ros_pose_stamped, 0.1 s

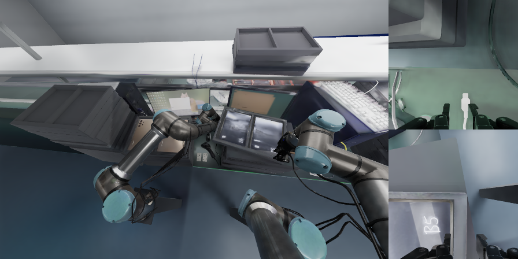R 323 -362 406, 0 0 -100, -97 25 0, 37. L 735 -119 38, 0 -51 -86, 0 86 -51, 27. Camera 62 -12 1033, 51 14 -85, 13 -99 -9
right_pose: {position: {x: 0.3230, y: -0.3616, z: 0.4061}, orientation: {x: 0.613, y: -0.790, z: 0.001, w: 0.000}}
right_gripper: {position: 0.0368}
left_pose: {position: {x: 0.7346, y: -0.1190, z: 0.0376}, orientation: {x: 0.000, y: 0.964, z: -0.267, w: 0.001}}
left_gripper: {position: 0.0269}

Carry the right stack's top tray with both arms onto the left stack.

right_pose: {position: {x: 0.3229, y: -0.3615, z: 0.4060}, orientation: {x: 0.613, y: -0.790, z: 0.001, w: 0.000}}
right_gripper: {position: 0.0366}
left_pose: {position: {x: 0.7398, y: -0.1042, z: 0.0840}, orientation: {x: -0.027, y: 0.959, z: -0.282, w: -0.015}}
left_gripper: {position: 0.0264}
